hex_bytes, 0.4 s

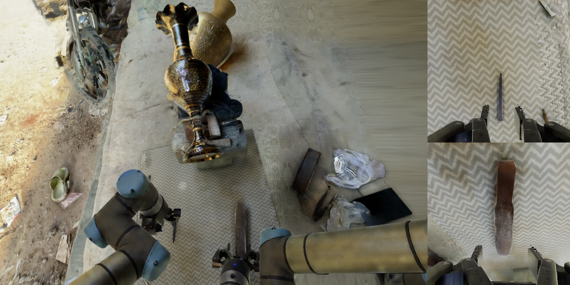R -36 857 193, 7 74 67, -99 0 10, 60. L -281 874 290, 1 100 0, -100 1 1, 34. Camera 991, -11 82 57, 99 13 0

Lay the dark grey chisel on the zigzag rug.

done
